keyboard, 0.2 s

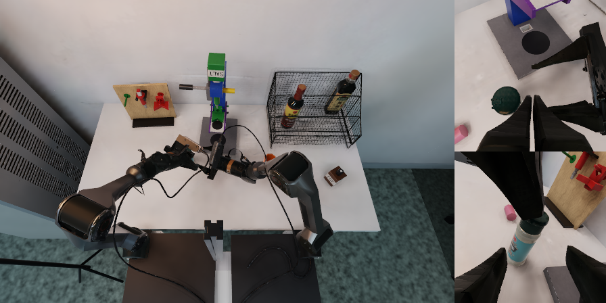R -88 883 428, -84 31 44, 31 -39 87, 65. L -123 841 415, 37 77 53, 82 0 -57, 0. Camera 965, 2 89 46, 100 -2 0

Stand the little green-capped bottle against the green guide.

R> a3 f9 s2 k4 e1 j3 x1
